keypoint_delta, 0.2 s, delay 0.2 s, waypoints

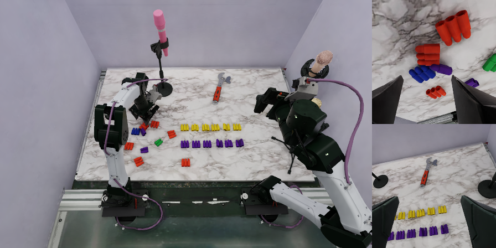R 291 544 420, 3 15 99, 98 18 -6, 87. L -219 882 544, 7 100 6, 80 -2 -60, 64. Camera 947, 0 86 51, 100 0 0

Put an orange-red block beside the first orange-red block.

R500500500496499500505501500 L500531495504500499496500504
